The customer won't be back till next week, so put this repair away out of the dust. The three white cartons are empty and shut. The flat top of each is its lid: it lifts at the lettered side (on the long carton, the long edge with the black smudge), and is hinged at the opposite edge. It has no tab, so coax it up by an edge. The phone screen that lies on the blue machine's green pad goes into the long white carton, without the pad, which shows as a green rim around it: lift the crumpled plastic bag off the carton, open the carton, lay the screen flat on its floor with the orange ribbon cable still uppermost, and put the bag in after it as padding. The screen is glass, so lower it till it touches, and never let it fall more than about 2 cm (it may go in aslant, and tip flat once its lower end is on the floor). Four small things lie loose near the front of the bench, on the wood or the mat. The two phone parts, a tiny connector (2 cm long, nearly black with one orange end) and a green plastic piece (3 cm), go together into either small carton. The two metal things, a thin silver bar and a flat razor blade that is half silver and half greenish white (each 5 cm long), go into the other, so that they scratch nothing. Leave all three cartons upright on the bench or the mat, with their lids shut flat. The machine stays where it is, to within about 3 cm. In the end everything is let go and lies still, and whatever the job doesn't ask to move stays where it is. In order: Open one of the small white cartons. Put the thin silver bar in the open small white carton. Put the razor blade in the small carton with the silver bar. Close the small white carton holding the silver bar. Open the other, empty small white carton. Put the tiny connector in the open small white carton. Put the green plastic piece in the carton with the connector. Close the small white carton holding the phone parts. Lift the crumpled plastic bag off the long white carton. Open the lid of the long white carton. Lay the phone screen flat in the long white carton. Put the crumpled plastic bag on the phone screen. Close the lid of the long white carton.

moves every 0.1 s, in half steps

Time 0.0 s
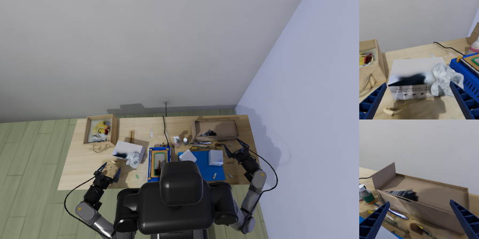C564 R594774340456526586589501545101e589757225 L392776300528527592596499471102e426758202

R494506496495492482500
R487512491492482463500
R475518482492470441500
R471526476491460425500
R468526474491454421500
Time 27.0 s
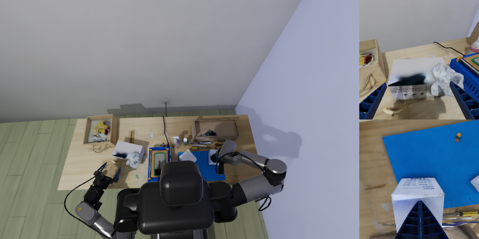C564 R572801312500600499400501507002e616698277 L392776300528527592596499471102e426758202

R480464501500492500508
R456472505502484498519
R438486504502476496514
R426496501502472500526
R430498504502472502518
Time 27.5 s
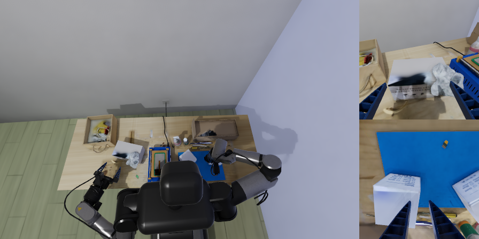C564 R560797312502600500401502489034e613702284 L392776300528527592596499471102e426758202

R432498504500472502527
R432498504500470502519
R432498502504470504527
R432498500504468506518
R428494494506464506526
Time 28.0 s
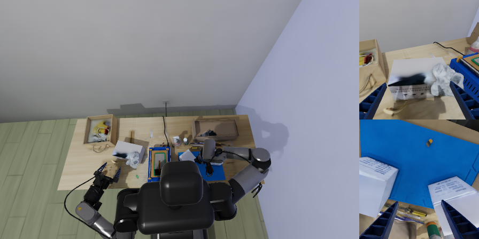C564 R542796312499600503407500462076e605709295 L392776300528527592596499471102e426758202

R422492495509462509518
R417498487511458509521e457506541
R415504483515458509513e451508543
R449522487510474505507
R483540491502492502500
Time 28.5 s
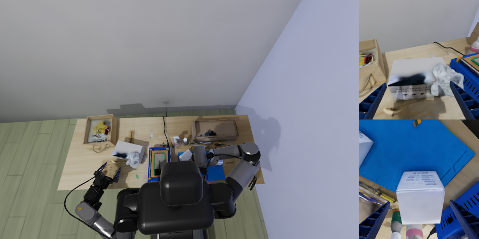C564 R525798311491599512422500437101e596712303 L392776300528527592596499471102e426758202

R500530496
R502512492
R500502496
R500502496
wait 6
R498508500
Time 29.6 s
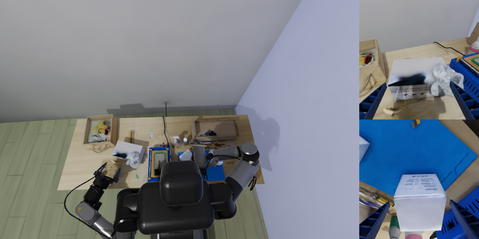C564 R526801310491599511422500437101e596714303 L392776300528527592596499471102e426758202

R498514500
R498512500
R498506500e491488509
R498504500500500500488e491484511
R502500504500500498488
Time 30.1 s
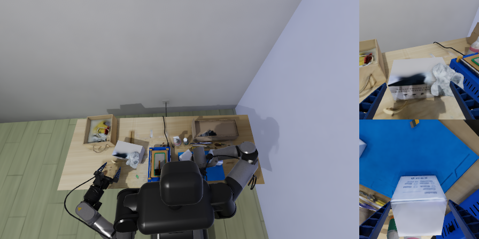C564 R525803310491599510422499437094e594713304 L392776300528527592596499471102e426758202

R500490504491500491492
R498480504481500483500
R491470511477500479500
R489468515475500478500e431458544
R491478515487500489506e456464527
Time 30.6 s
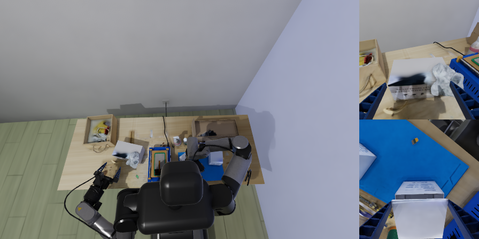C564 R525798309506599491422499438092e584709311 L392776300528527592596499471102e426758202

R495490516
R500498504
hold
hold
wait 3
R500500500500500500514
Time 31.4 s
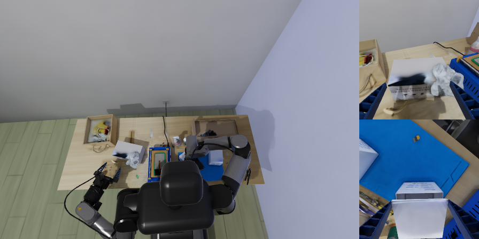C564 R525798311507599491422500437094e584707312 L392776300528527592596499471102e426758202

R500500500500500500509
R515508481513498509506e531478486
R530516464525498520500e568480462
R526520468523498519500
R507522486519500519500
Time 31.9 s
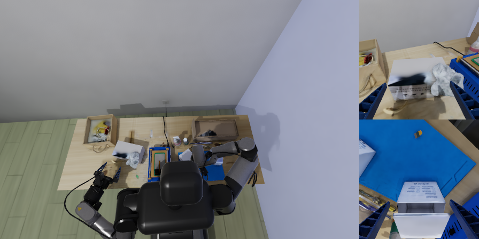C564 R528800308494599508423501437100e592705307 L392776300528527592596499471102e426758202

R498516494509500511460
R503510490500500502460
R494504504500500500463
R492502507500500500482
R492494507500500502493
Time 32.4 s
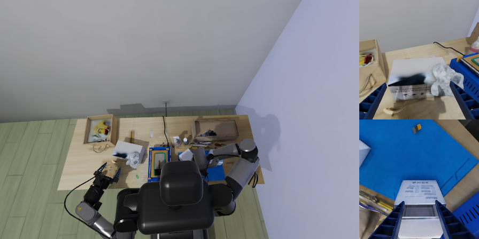C564 R527802308491599511423500436051e594707305 L392776300528527592596499471102e426758202

R491488509
R491480511502500502500
R491474511504500502500
R487462515506500504500
R483456519504500506500
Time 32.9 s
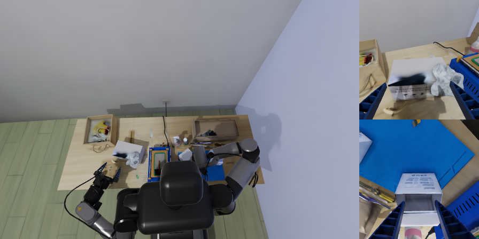C564 R525796311489599512423499436050e594703306 L392776300528527592596499471102e426758202

R472446534505500510500
R463438548507500514500
R452444563507500512500
R446456571507502512500
R444474569505500508500
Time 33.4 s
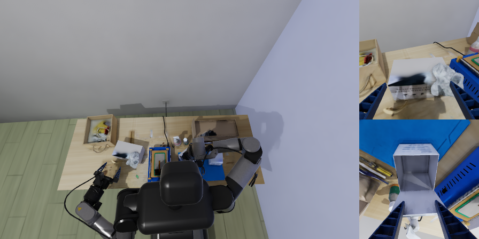C564 R514784324480597516423495436050e592698307 L392776300528527592596499471102e426758202

R448490563
R461498542e467520522
R478500525e483520511
R492504507
R496502502
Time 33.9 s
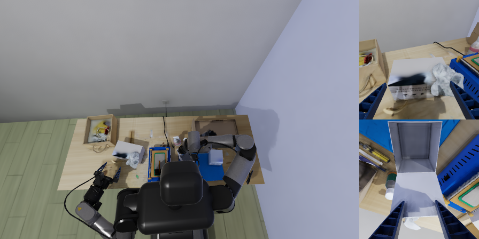C564 R508784332480596517423495436050e586700310 L392776300528527592596499471102e426758202

hold
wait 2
R511478487498504500500
R524458475496506500500
R547496453488526501495
R566546430478548503495
